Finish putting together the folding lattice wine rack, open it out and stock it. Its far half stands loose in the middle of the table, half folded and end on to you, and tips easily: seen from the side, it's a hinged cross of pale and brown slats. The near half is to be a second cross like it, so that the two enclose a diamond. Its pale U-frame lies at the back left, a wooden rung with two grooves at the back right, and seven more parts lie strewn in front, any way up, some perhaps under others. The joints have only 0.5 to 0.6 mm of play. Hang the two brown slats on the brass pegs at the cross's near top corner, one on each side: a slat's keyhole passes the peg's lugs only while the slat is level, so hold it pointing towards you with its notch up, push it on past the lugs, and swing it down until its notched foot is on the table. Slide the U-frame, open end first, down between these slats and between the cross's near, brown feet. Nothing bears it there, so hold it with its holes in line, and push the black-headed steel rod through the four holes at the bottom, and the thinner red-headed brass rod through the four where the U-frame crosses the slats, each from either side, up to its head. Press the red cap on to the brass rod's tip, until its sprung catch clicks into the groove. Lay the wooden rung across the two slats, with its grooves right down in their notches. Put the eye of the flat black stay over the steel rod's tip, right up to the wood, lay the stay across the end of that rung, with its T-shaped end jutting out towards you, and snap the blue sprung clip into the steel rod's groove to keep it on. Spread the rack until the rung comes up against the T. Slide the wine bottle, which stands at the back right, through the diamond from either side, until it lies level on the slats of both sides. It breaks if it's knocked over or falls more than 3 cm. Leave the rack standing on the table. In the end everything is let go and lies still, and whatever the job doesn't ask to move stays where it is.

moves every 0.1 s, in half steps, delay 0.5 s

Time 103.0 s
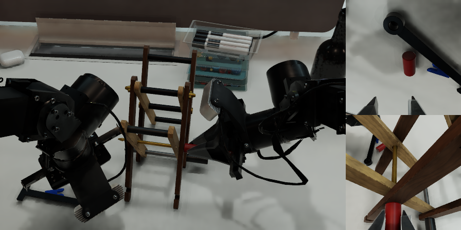C544 R514635369413548512517506598015 L464644366491591540417515446029

L498528502
L498556502
L500562500
L502554502
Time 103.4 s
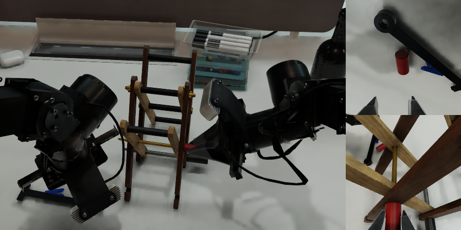C544 R514634369413548512517506598015 L462644365488591540417513446029

L504540504
L502536504
L500524502
L502512500
L502506500
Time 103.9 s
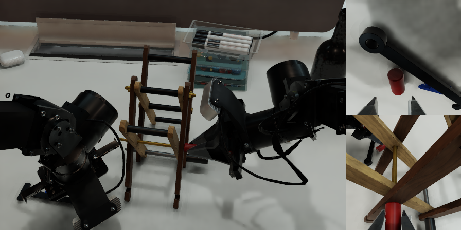C544 R514634369413548512517506598015 L462651365488591540417513445029

L500508500
L500508500500502500472
L500506498500502500472
L500506498498502500486
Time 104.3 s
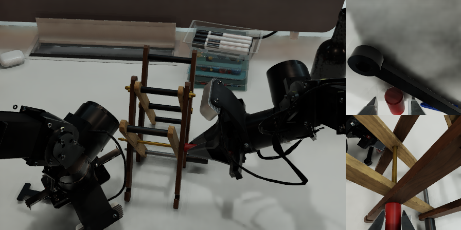C544 R514634369413548512517506598015 L462656365488591540418514445029

L500506498498502500486
L500506496498502500486
L500488496
L500470496
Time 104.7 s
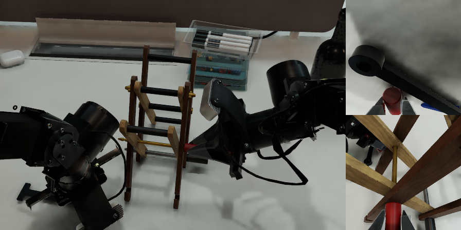C544 R514634369413548512517506598015 L462656366489591541418514445015

L498444496
L500422502
L502442502
L500476498
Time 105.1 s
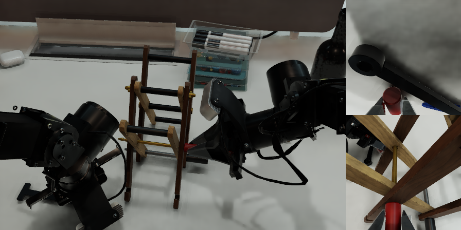C544 R514634369413548512517506598015 L462656366489590541417515446015

L498494498
L500494500
L500494500
L500494500
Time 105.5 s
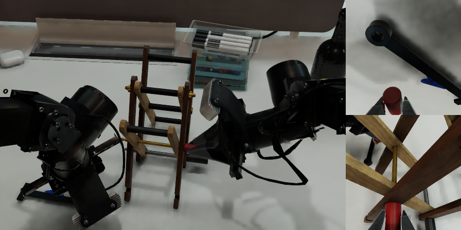C544 R514634369413548512517506598015 L462649365489591540417514446016

L500494502
L500494502
L502494502
L502494502
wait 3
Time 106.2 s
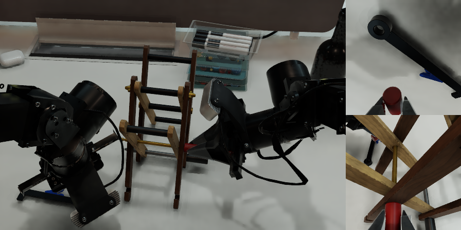C544 R514634369413548512517506598015 L462646365489591540417513446016

hold
L480500501498474494490
L462500501493448486490
L456502501493432482490
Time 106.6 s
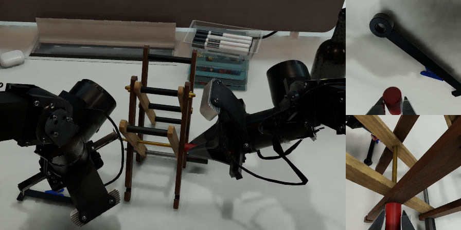C544 R514634369413548512517506598015 L462646365489591540417514446016

L462508497491430481490
L470510494489430481490
L478508494491428479490
L483508493491428479490
L485508493491428479490
L490506495491428481490
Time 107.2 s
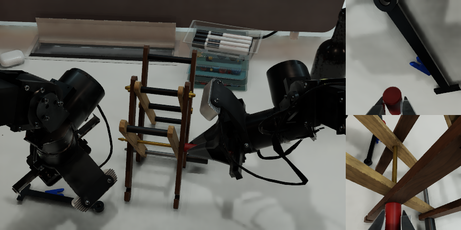C544 R514634369413548512517506598015 L456644366485592536434518427015

L494506494489428481490
L498506494489428481490
L500506494489430481490
L504504494489430481490
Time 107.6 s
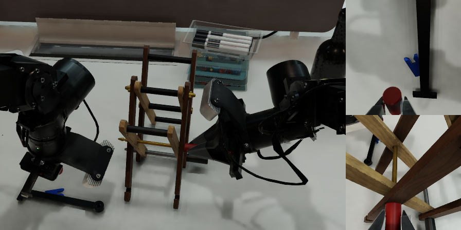C544 R514634369413548512517506598015 L451644365483596524474520405015

L506504496489428481490
L508504495487428483490
L510502497487428483490
L512502497485426485490
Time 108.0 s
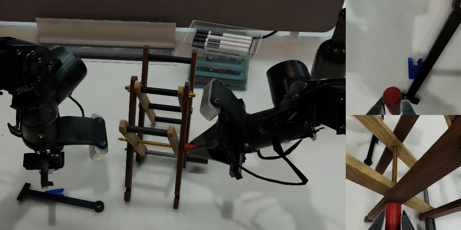C544 R514634369413548512517506598015 L450644365488599512525515404016

L514500497485426485490
L514502497483428485490
L516500499483428485490
L518498501483428485490
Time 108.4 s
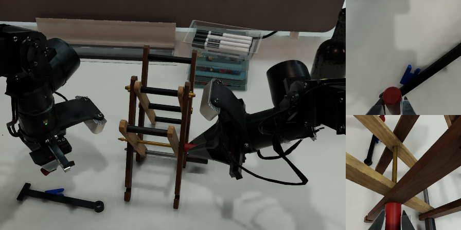C544 R514634369413548512517506598015 L451644365496600503565505424016

L520498501483428487490
L520498503481428487490
L520498503479428487490
L522496502479428487490
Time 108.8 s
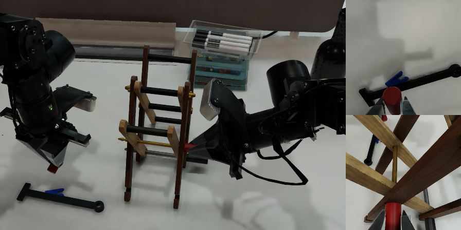C544 R514634369413548512517506598015 L454642365504600497589495455016

L522496504479428487490
L524494506479428487490
L525494508479428487490
L527492510479428487490
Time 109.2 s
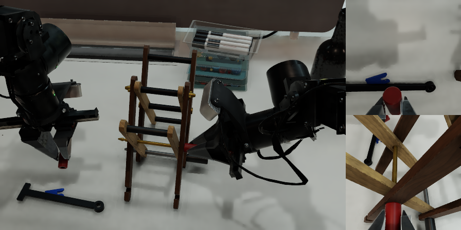C544 R514634369413548512517506598015 L458641367515599493599485499015

L527492514479426487490
L527490516481426487490
L527488518481428487490
L527486518485430487490
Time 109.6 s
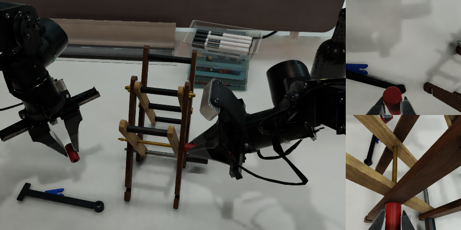C544 R514634369413548512517506598015 L463638369527596492585480548015

L527480518489432487490
L537484511495450490490
L548490503497470492490
L534498498498488496490
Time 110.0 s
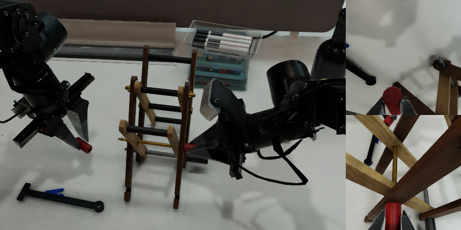C544 R514634369413548512517506598015 L468636372536593496554483583015

L512500499498494498490
hold
hold
hold
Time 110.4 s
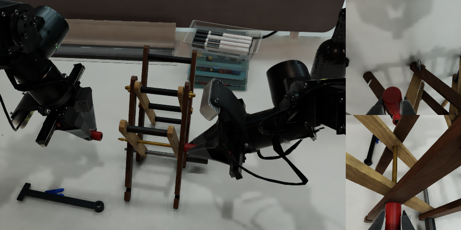C544 R514634369413548512517506598015 L473633376541591505520485597015

hold
hold
L506500498
L508500497
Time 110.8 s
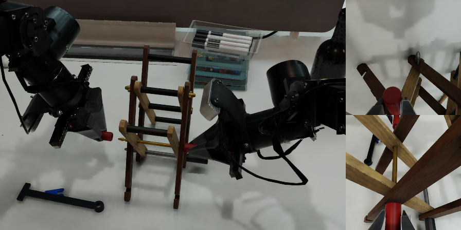C544 R514634369413548512517506598015 L476633375542591506517486598015

L510500495
L512500493
L512500495
L510498497
L508498499
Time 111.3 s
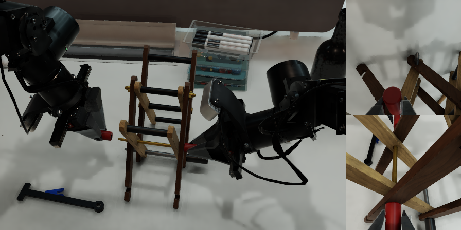C544 R514634369413548512517506598015 L476633376542590506516486598015

L508498499
L508500499
L508500499
L512500499
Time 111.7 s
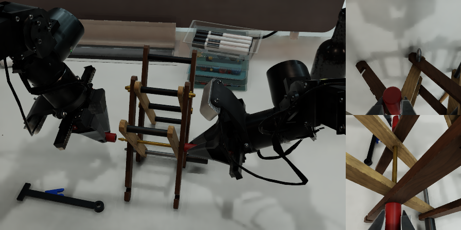C544 R514634369413548512517506598015 L478633375542590506516486598015

L516500499
R500498500 L518500499
R498498500 L520498499
R498498500 L522498496500502494490
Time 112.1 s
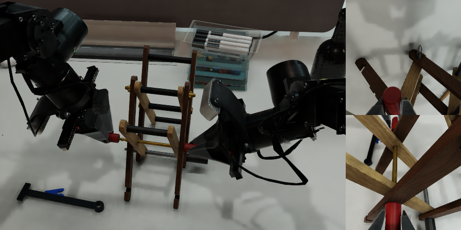C544 R514634369413548512517506598015 L480633374543590506516486598015

R498496500500500502490 L524496494499502492490
R496496498 L526496494499502492490
R494496498 L526494494499502492490
R496496500 L524494494500504494490
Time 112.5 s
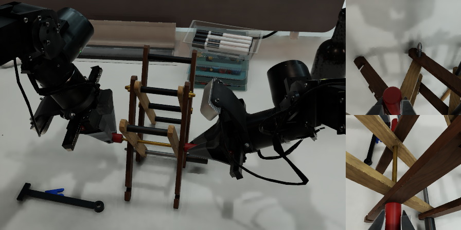C544 R514634369413548512517506598015 L481633374541591507515486598015

R496496500 L520494495500504494490
R496496498 L520494495500504494490
R494496498 L520496495499504492490
R498498500 L514498497500502496490
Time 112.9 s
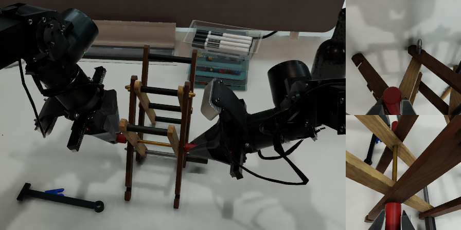C544 R514634369413548512517507598015 L483633374542591507515486598016

R500500502 L508498497
R502500502500500500490 L506500498500502498490
L506500500
L506500498
